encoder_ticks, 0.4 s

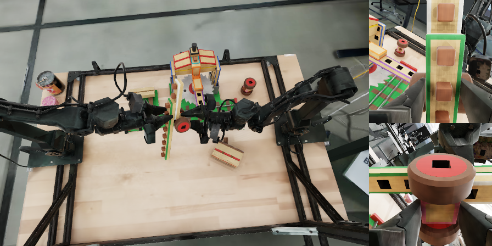R joints 3 93 32 68 8 -61, 5 -26 235, 8 99 11, 48 -13 87, 31. L joints -4 77 52 9 -18 -28, 9 26 279, 21 -94 -26, -87 -30 39, 31. Camera -261 -15 890, 36 -2 -93, -9 -100 -2
2077,3105,2408,2822,2134,1356,31,2000,2926,2637,2146,1845,1730,31

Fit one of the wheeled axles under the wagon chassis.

2063,3113,2412,2831,2112,1353,0,2002,2927,2637,2145,1852,1736,0
